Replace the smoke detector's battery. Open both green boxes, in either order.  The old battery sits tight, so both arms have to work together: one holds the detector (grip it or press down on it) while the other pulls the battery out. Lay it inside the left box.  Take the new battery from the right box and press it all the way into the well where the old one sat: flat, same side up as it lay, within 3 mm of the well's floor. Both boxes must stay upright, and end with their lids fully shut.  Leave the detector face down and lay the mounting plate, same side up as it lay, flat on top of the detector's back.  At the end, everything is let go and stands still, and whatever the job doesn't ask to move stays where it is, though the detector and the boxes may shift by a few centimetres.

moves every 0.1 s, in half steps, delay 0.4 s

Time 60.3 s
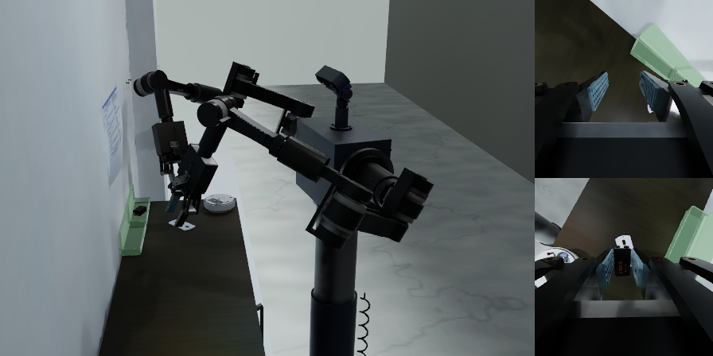C520 R434672697520589460416495446025 L438667634458589515449462578047 E500540

B515510493
B515510493
B511508495
B507505497
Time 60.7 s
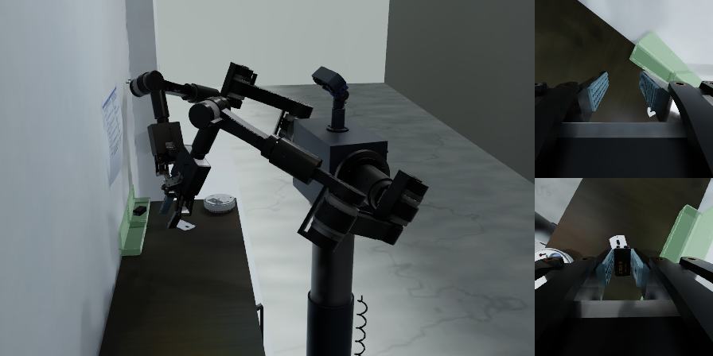C520 R431672694519589460415495447025 L434667631458589516450462578047 E500540

hold
hold
hold
hold
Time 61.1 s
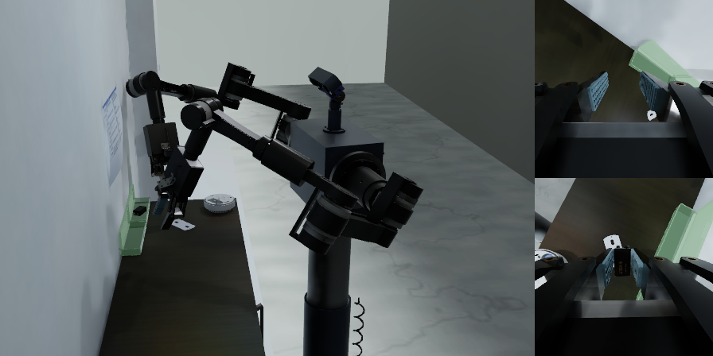C520 R428672693519589460415495448025 L430667630458589516451462579047 E500540

hold
R492504491499506504490
R484506483500512508490
R481508480500514508490
R481508480498514508490
R489504488498508506490
R489504488500508506490
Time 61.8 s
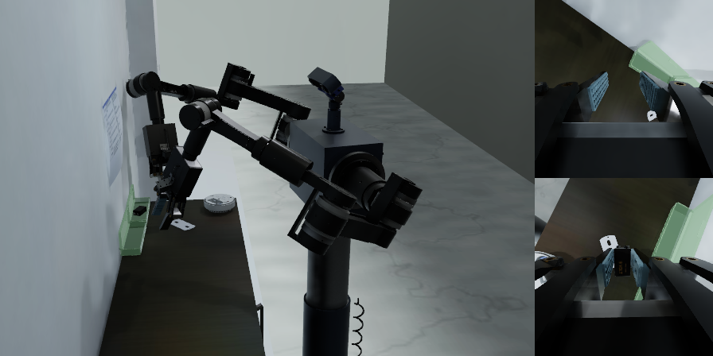C520 R426673691515590459412493453025 L430667630458589516451462579047 E500540

R484506483500512506490
R481506480500514508490
R481506480499514510490
R491504489498506506490
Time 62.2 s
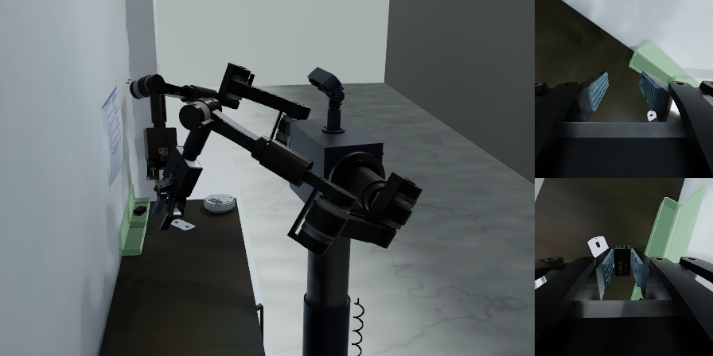C520 R423675687507590457409488461025 L430667630458589516451462579047 E500540

R489504488499508504490
R482506482500514506490
R480508482500514508490
R483508480500512508490
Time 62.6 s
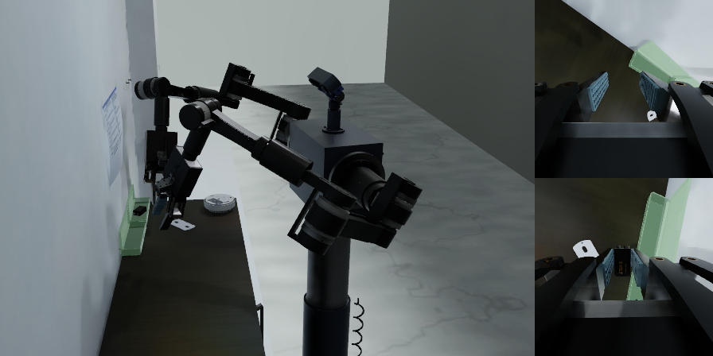C520 R420676684499590457407483468025 L430667630458589516451462579047 E500540

R491504489500508506490
R491504489498508506490
R486504485498510506490
R487504488500510506490
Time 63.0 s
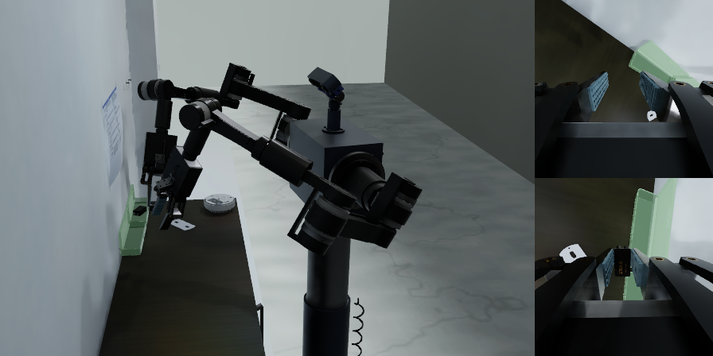C520 R416677681490590456405479478025 L430667630458589517451462579047 E500540

R489504488500508506490
R489504488499506504490
R491504489499508504490
R494504492501506504490
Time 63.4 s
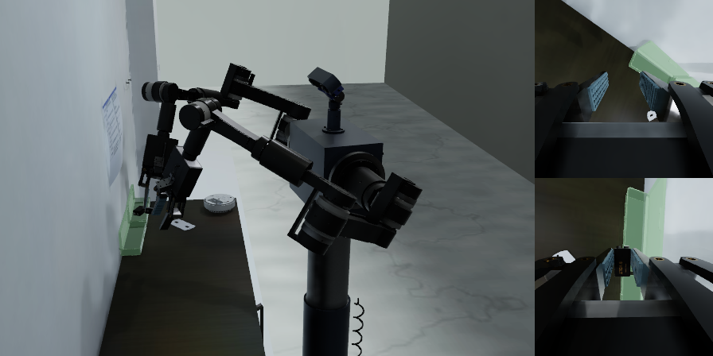C520 R414678678483589457404475485025 L430667630458589517451462579047 E500540

R494504492501504504490
R494502492499504502490
R494502492499504502490
R494502492499506502490
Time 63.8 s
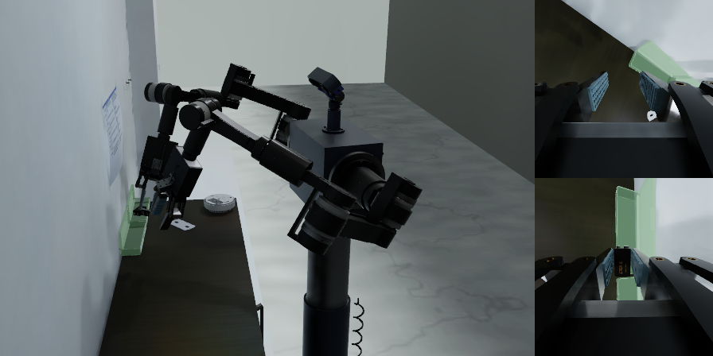C520 R412679675477588458405471491025 L430667630458589517451462579047 E500540

R495502494499504502490
R495502494499502502490
R495502494501504502490
R497502495
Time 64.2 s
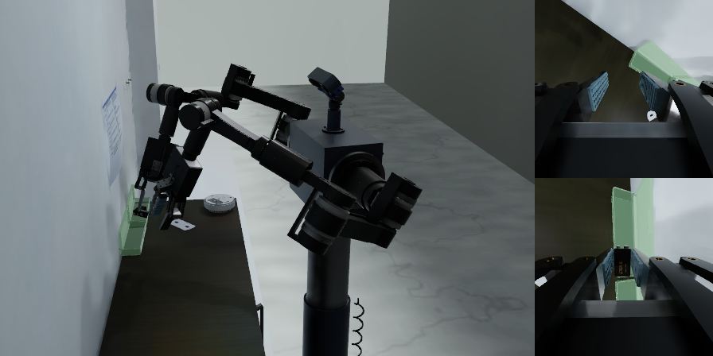C520 R410679674474587459405469495025 L430667630458589517451462579047 E500540

R497502497499502502490
R497502497
R497502497499502502490
R497502497
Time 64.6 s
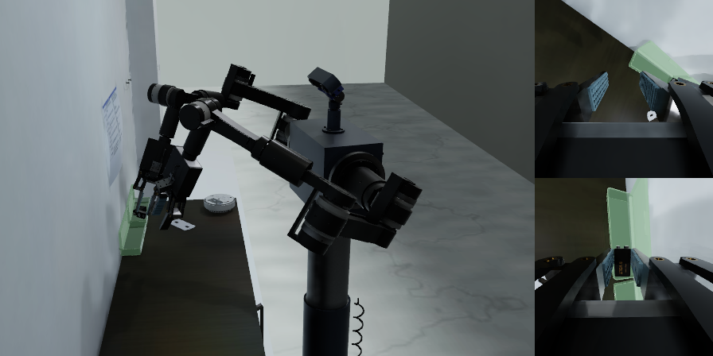C520 R409679672472587459405468497025 L430667630458589517451462579047 E500540

R497502497499502502490
R497502497499504502490
R497500497
R497500497501502502490
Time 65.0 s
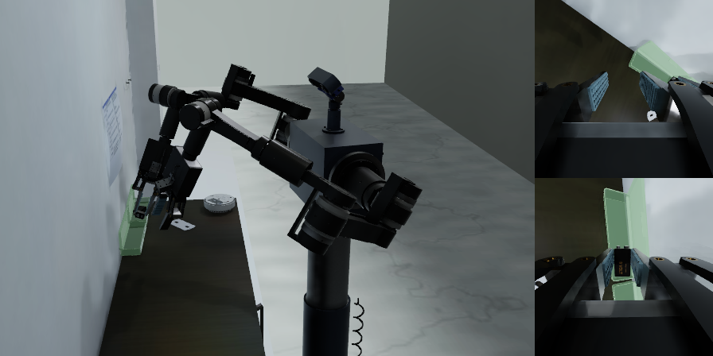C520 R409679672470586459406467499025 L430667630458589517451462579047 E500540

R497502495
R497502495499502502490
hold
hold
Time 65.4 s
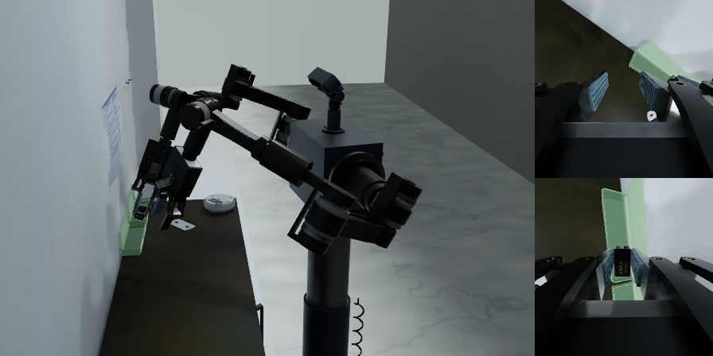C520 R408679671468586460406465501025 L430667630458589517451462579047 E500540

hold
hold
hold
R494512498500502500490
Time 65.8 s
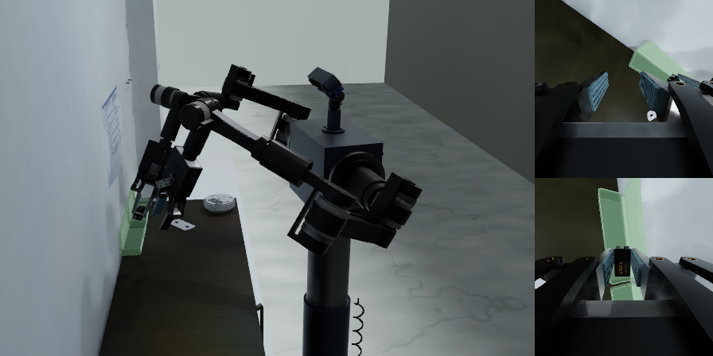C520 R407679671467586460407465502025 L430667630458589517451462579047 E500540

R489520497
R487524494500504500490
R489520495
R492522498
R492526500
R494522498
R498512499501500498514
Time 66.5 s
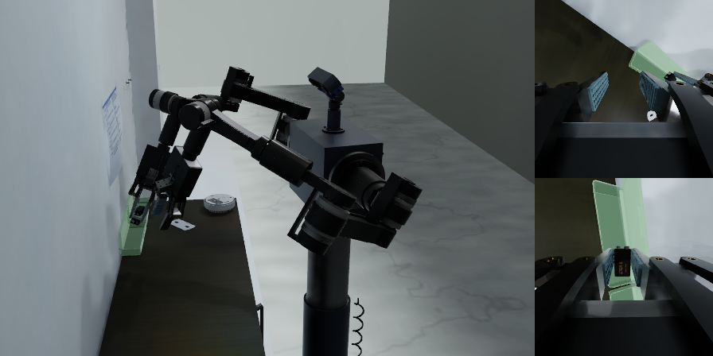C520 R405684670466586461407465504025 L430667630458589517451462579047 E500540

R500504500501500498509
R500500500500500500507
hold
hold
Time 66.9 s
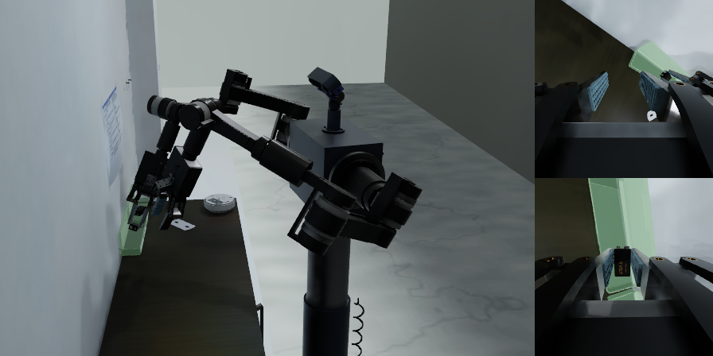C520 R404688669466586461406465504025 L430667630458589517451462579047 E500540

hold
R506484508
R514466515
R522448517
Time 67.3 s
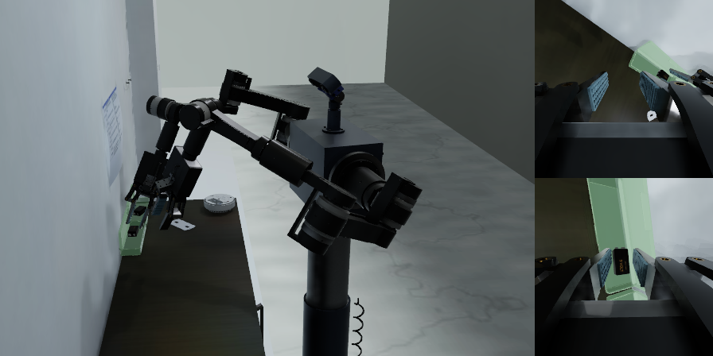C520 R404688669466586461406465505032 L430667630458589517451462579047 E500540

R528438517
R526442516500500500531
R524450518500500500531
R514472510499500502522
R501494502499500502506
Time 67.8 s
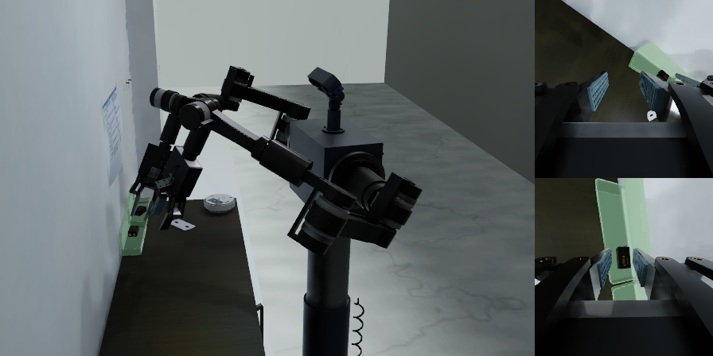C520 R408681672467586461406466504032 L430667630458589517451462579047 E500540

hold
hold
hold
hold
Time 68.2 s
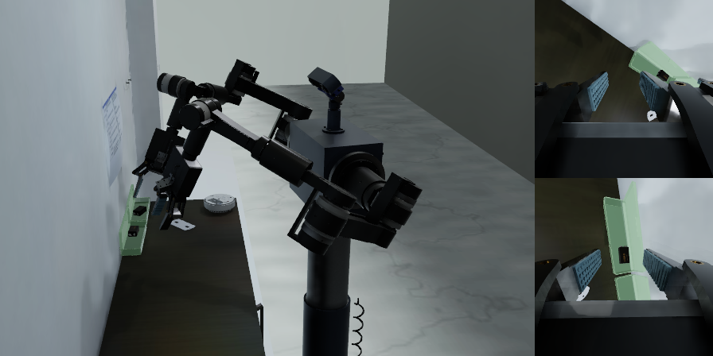C520 R412672675466586461407465504061 L430667630458589517451462579047 E500540

R499500502501502498500
R499502504499506498500
R495506509499512496500
R494510513500518494500
R493512517498524491500
R492516519498528491500
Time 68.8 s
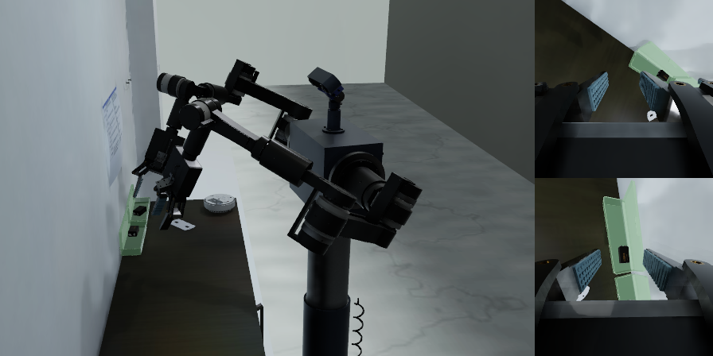C520 R412672675466586461406465505061 L430667630458589517451462579047 E500540

R491516522498534491500
R490518526497538489500
R489518528497540489500
R488518532497542491500
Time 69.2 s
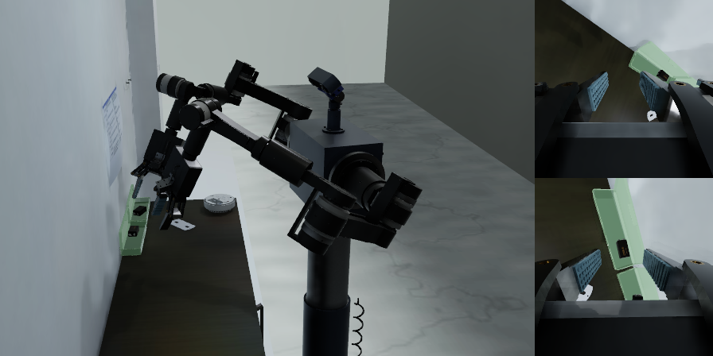C520 R410674678465587465407471521061 L430667630458589517451462579047 E500540

R488520532497546491500
R488520534497548491500
R489518536496550493500
R489516536495550494500
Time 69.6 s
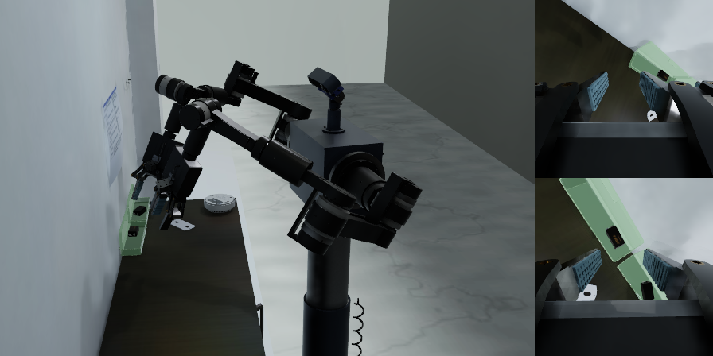C520 R407678685463589475418480553061 L430667630458589517451462579047 E500540

R489514536495550494500
R491514537495550496500
R493514538494550498500
R493512536494548498500
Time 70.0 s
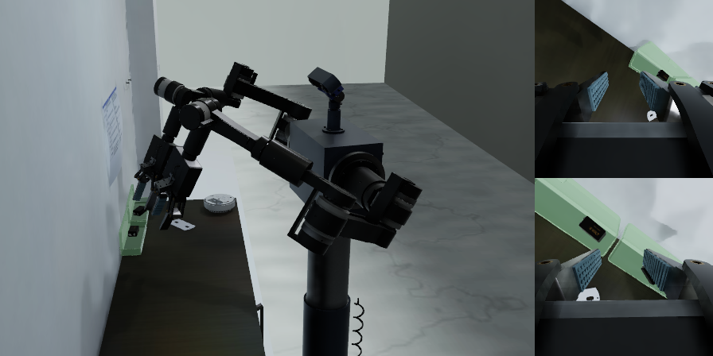C520 R404682692461591486443488581061 L430667630458589517451462579047 E500540

R492510533494546498500
R493508531496544501500
R495506530497540503500
R498506527495536503500
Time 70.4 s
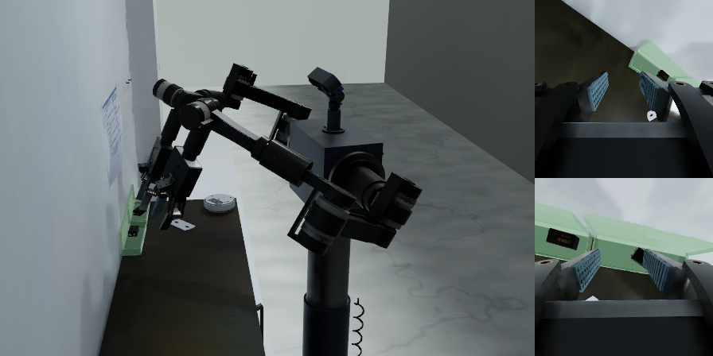C520 R402684700460591497479494598061 L430667630458589517451462579047 E500540

R497506522495532503500
R496504520498526501500
R499504516499520502500
R501502511499516502500
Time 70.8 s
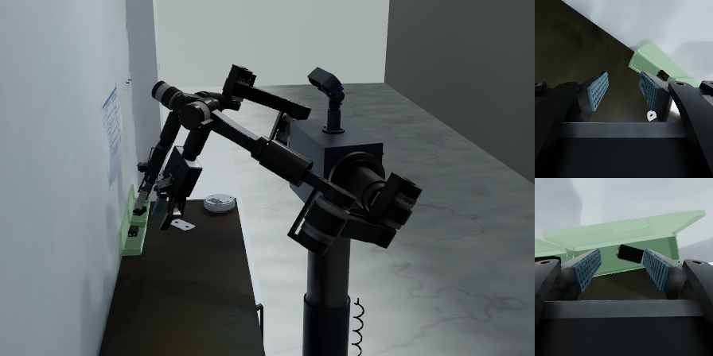C520 R401686706459591505508498600061 L430667630458589517451462579047 E500540

R500500506499508502500
hold
hold
hold
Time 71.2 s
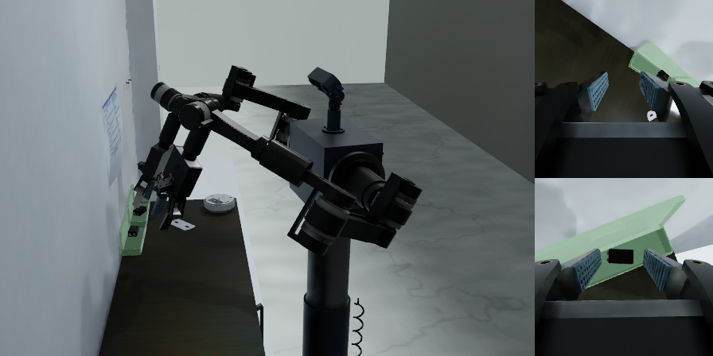C520 R400687710459590511527500596061 L430667630458589517451462579047 E500540

hold
hold
R500502500501502498494
R498504499499502498494
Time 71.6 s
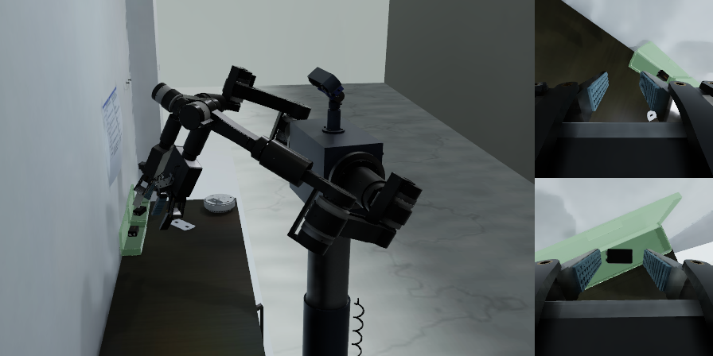C520 R400687710458590512528501596061 L430667630458589517451462579047 E500540

R496504499500500500495
R496502501
R496504499
R496504499
R496502501
R496502501498502499500
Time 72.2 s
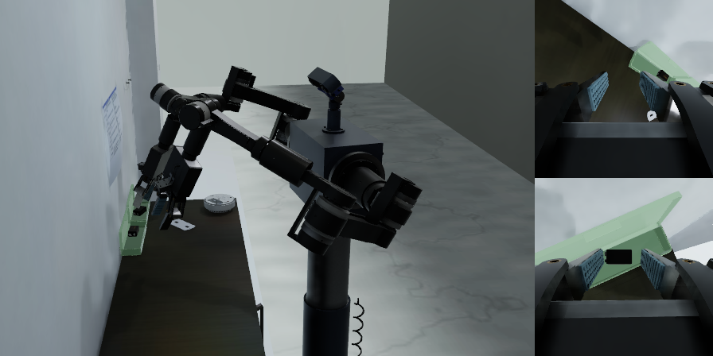C520 R400687711459590512529500596054 L430667630458589517451462579047 E500540

R496504499
R496504501
R496502501
R496502499
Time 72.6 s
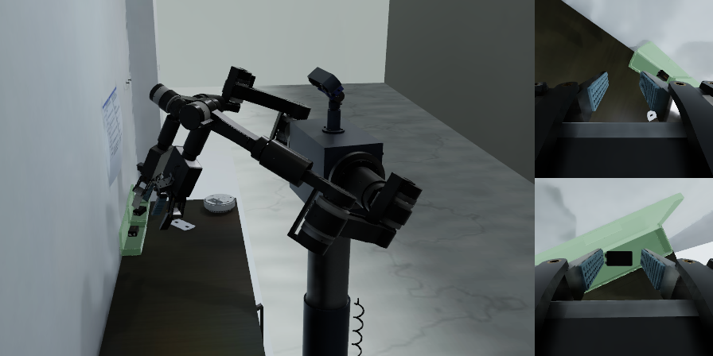C520 R399687711459590512529500596054 L430667630458589517451462579047 E500540

R496504499
R498504501
R498504499
R498504499
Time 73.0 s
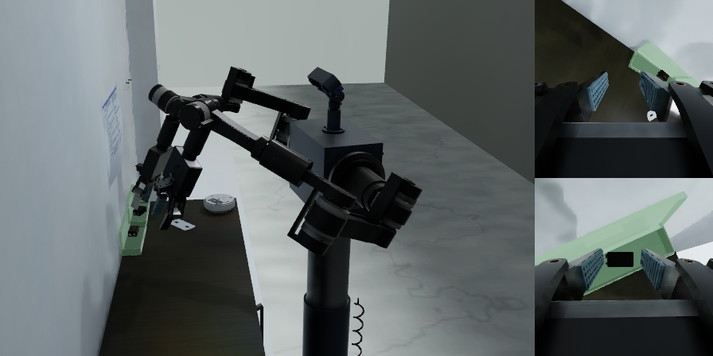C520 R398688711459591512530501595054 L430667630458589517451462579047 E500540

R498506499
R498506499
hold
R498504499
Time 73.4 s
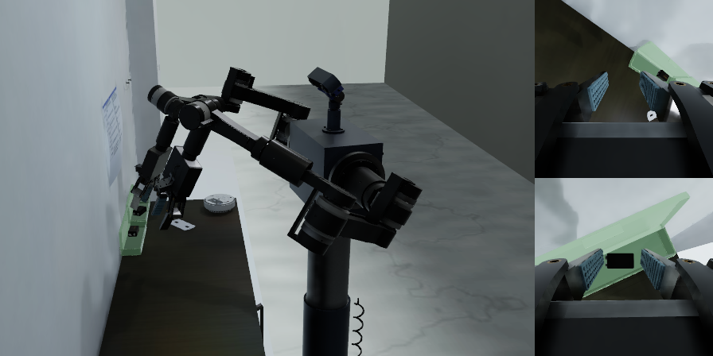C520 R398689711460591512530501595054 L430667630458589517451462579047 E500540

R498504501
R499504502
R500506500
R498506499
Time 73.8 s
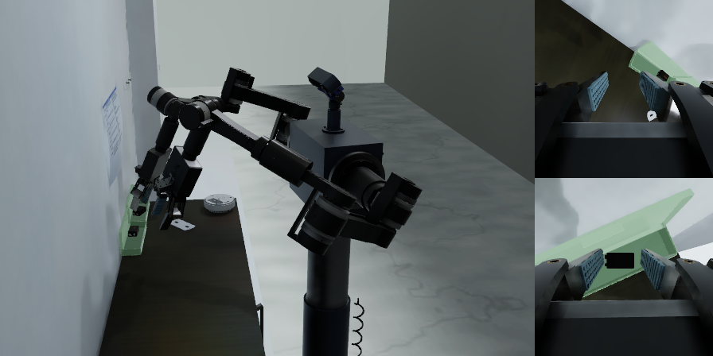C520 R398690711460591512530501595054 L430667630458589517451462579047 E500540

R498506499
R500504500
R500504500
R500506500
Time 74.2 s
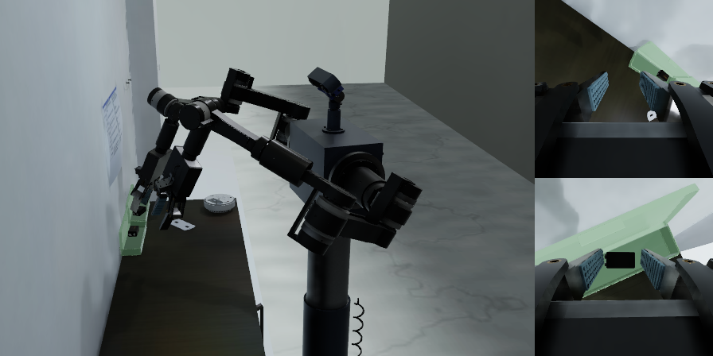C520 R398691710460591512530501596054 L430667630458589517451462579047 E500540

R499506502
R498504501
hold
hold
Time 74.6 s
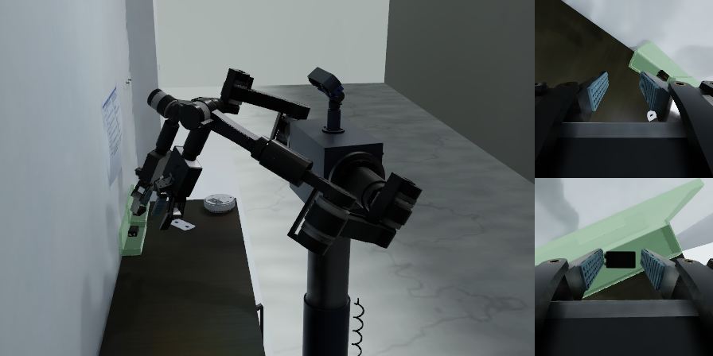C520 R398692710459591512530501595054 L430667630458589517451462579047 E500540

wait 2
R500502500500502500495
R500502500500502500495
R500500500500500500491
R500500500500500500491
R500500500500500500491
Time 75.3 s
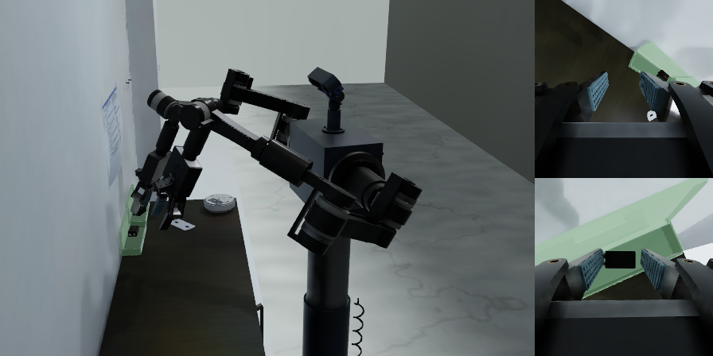C520 R398692710460591512530501595054 L430667630458589517451462579047 E500540

R500502500501500498491
R500502500501500498495
R500500500500500500495
R502478501502500501495
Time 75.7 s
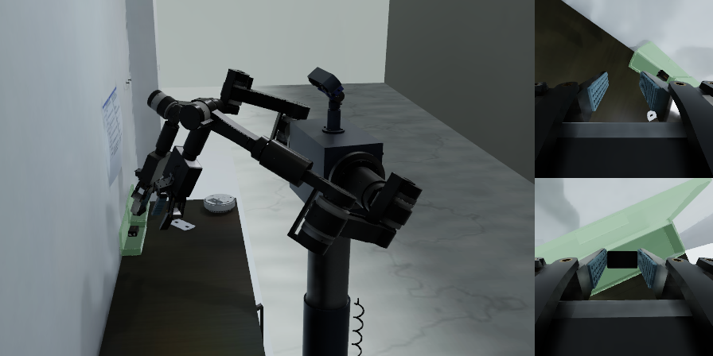C520 R397692710459591511530501595044 L430667630458589517451462579047 E500540

R502458501502502501506
R514442502
R526432504
R518460503
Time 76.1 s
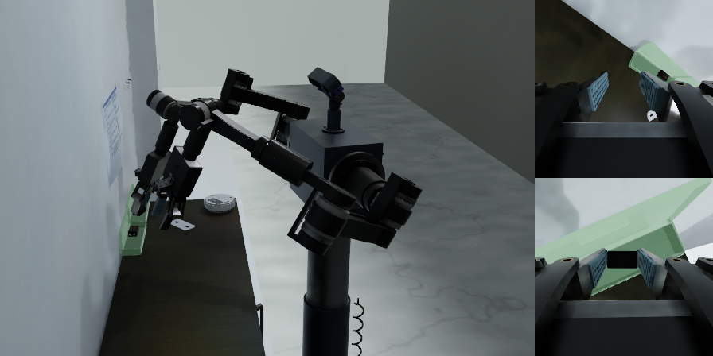C520 R397692711461591513530500595044 L430667630458589517451462579047 E500540

R504490499
hold
hold
hold
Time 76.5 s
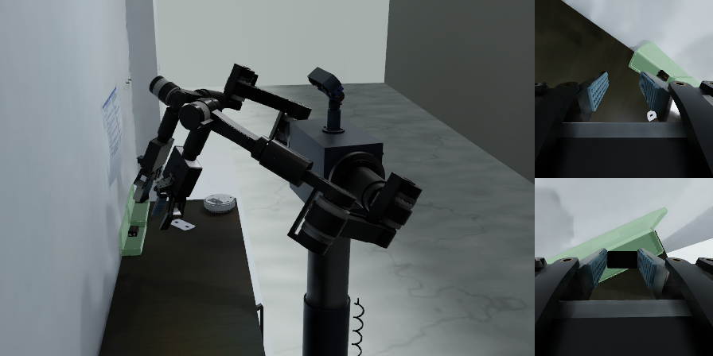C520 R400679711459591513531501595044 L430667630458589517451462579047 E500540

hold
R502500501500496500500
R507496498498490499500
R512492495498482499500
R521488494498474499500
R531486495499468498500
R541486496499460498500
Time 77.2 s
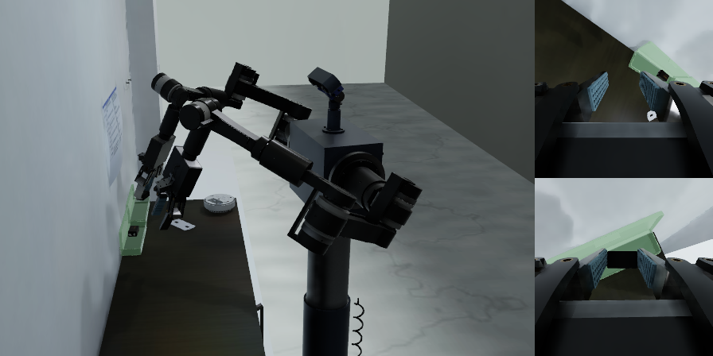C520 R401680711460591512529500596044 L430667630458589517451462579047 E500540

R551488497498456499500
R562490502498456501500
R574494506498454501500
R583498508498452499500
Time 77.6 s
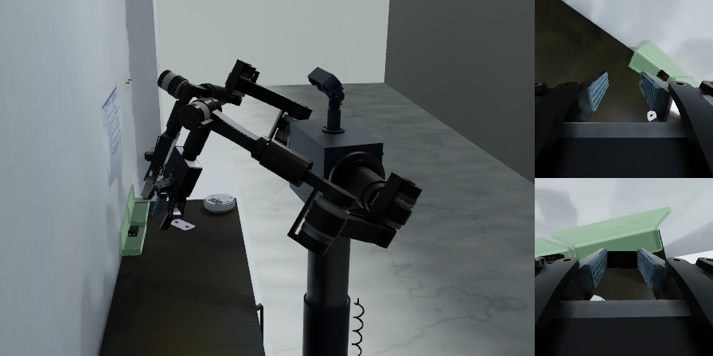C520 R409678709460592501503500600044 L430667629458589517451462579047 E500540

R590502513498452499500
R594506514498456501500
R593512516499460502500
R589516516499462502500
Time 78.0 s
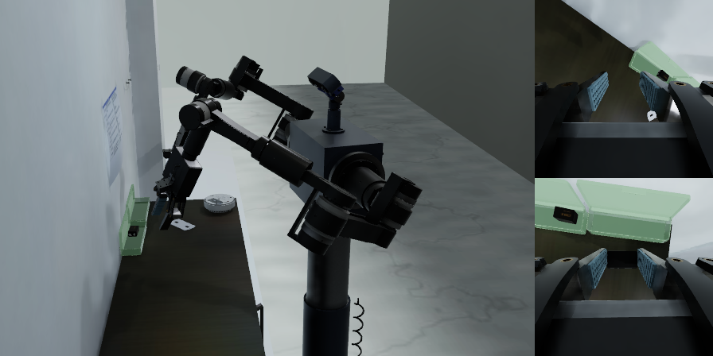C520 R422677709461591488471501596044 L430667629458589517451462579047 E500540

R581516514499468502500
R569516515499474502500
R551512511499480502500
R529508507500490500500
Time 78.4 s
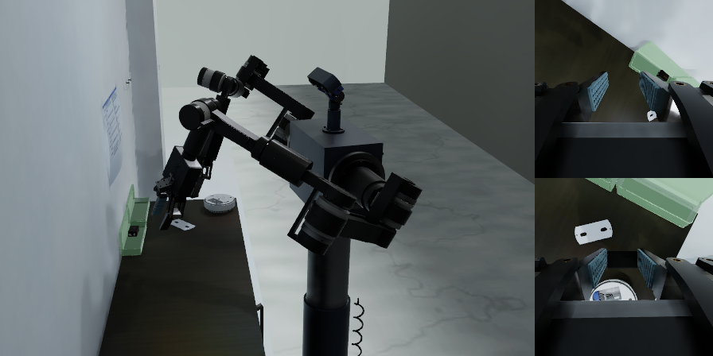C520 R445679713468591474438501579044 L430667629458589517451462579047 E500540

R512504502
hold
hold
hold
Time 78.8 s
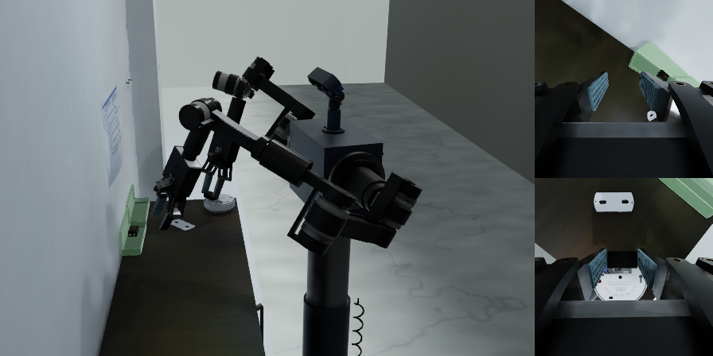C520 R456682715471591470428500569044 L430667630458589517451462579047 E500540

hold
R502504501
R504506501
R504506501
R504506501
R504506501
R504504501
R504504501
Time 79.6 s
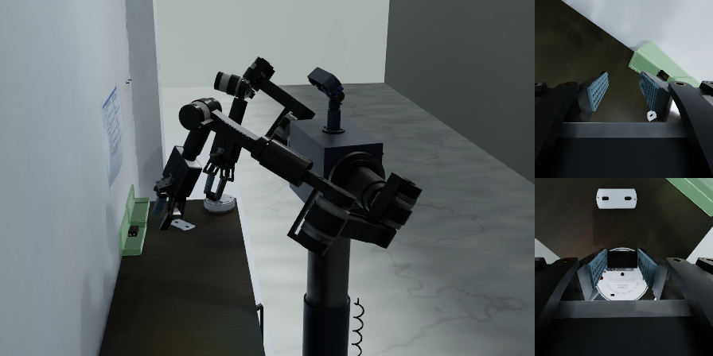C520 R457682715471591469427500569044 L430667630458589517451462579047 E500540

hold
R500504500
R500504500
R500504500
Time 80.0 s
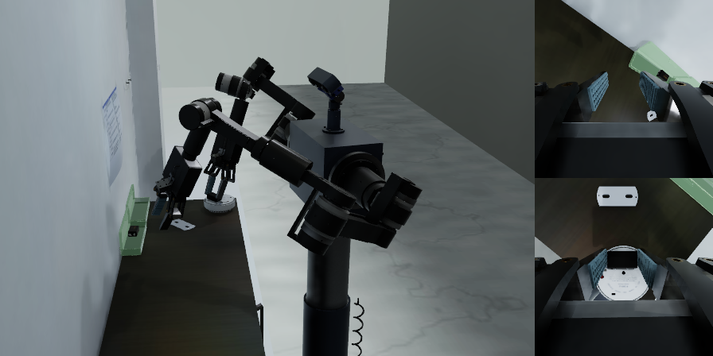C520 R458683715471591469427500569044 L430667630458589517451462579047 E500540

R499506502
R499506502
R500506500
R502506501
